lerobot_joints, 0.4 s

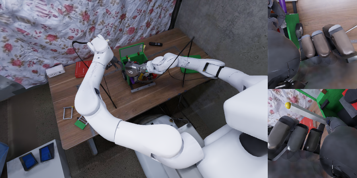R joints -5 -27 -61 -106 -97 39 36, 611 78 199, 87 -25 -42, -27 -96 2, 7, tips -56 -153 227, -58 -171 226, -25 -142 141, -5 -144 132, 11 -151 128. L joints -25 47 77 -87 -6 50 -60, 608 167 254, -54 -40 -74, 60 44 -67, 48, tips -75 136 217, -76 196 221, -35 149 126, -22 154 116, -3 163 109. Camera 30 341 963, 46 -23 -86, -45 -89 0
{"right_j1.pos": -5.3, "right_j2.pos": -27.0, "right_j3.pos": -61.2, "right_j4.pos": -105.8, "right_j5.pos": -96.8, "right_j6.pos": 38.9, "right_j7.pos": 36.2, "right_grip.pos": 8, "right_thumb_x.pos": -56.2, "right_thumb_y.pos": -153.2, "right_thumb_z.pos": 227.3, "right_index_x.pos": -58.1, "right_index_y.pos": -170.6, "right_index_z.pos": 226.4, "right_middle_x.pos": -25.0, "right_middle_y.pos": -142.1, "right_middle_z.pos": 141.5, "right_ring_x.pos": -5.2, "right_ring_y.pos": -143.6, "right_ring_z.pos": 131.6, "right_little_x.pos": 11.1, "right_little_y.pos": -150.8, "right_little_z.pos": 128.0, "left_j1.pos": -25.3, "left_j2.pos": 46.6, "left_j3.pos": 76.7, "left_j4.pos": -87.2, "left_j5.pos": -6.3, "left_j6.pos": 49.7, "left_j7.pos": -59.8, "left_grip.pos": 51, "left_thumb_x.pos": -74.8, "left_thumb_y.pos": 135.7, "left_thumb_z.pos": 217.3, "left_index_x.pos": -76.2, "left_index_y.pos": 195.8, "left_index_z.pos": 221.1, "left_middle_x.pos": -34.9, "left_middle_y.pos": 149.4, "left_middle_z.pos": 125.5, "left_ring_x.pos": -21.6, "left_ring_y.pos": 153.7, "left_ring_z.pos": 116.2, "left_little_x.pos": -2.6, "left_little_y.pos": 162.6, "left_little_z.pos": 108.5}

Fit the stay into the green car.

{"right_j1.pos": 4.3, "right_j2.pos": -19.4, "right_j3.pos": -58.1, "right_j4.pos": -82.4, "right_j5.pos": -82.7, "right_j6.pos": 50.0, "right_j7.pos": 30.0, "right_grip.pos": 3, "right_thumb_x.pos": -56.2, "right_thumb_y.pos": -153.2, "right_thumb_z.pos": 227.3, "right_index_x.pos": -58.1, "right_index_y.pos": -170.6, "right_index_z.pos": 226.4, "right_middle_x.pos": -25.0, "right_middle_y.pos": -142.1, "right_middle_z.pos": 141.5, "right_ring_x.pos": -5.2, "right_ring_y.pos": -143.6, "right_ring_z.pos": 131.6, "right_little_x.pos": 11.0, "right_little_y.pos": -151.0, "right_little_z.pos": 127.9, "left_j1.pos": -25.3, "left_j2.pos": 46.6, "left_j3.pos": 76.7, "left_j4.pos": -87.2, "left_j5.pos": -6.3, "left_j6.pos": 49.7, "left_j7.pos": -59.8, "left_grip.pos": 53, "left_thumb_x.pos": -74.7, "left_thumb_y.pos": 136.2, "left_thumb_z.pos": 217.2, "left_index_x.pos": -75.9, "left_index_y.pos": 195.3, "left_index_z.pos": 221.1, "left_middle_x.pos": -34.9, "left_middle_y.pos": 149.4, "left_middle_z.pos": 125.5, "left_ring_x.pos": -21.6, "left_ring_y.pos": 153.7, "left_ring_z.pos": 116.2, "left_little_x.pos": -2.6, "left_little_y.pos": 162.6, "left_little_z.pos": 108.5}
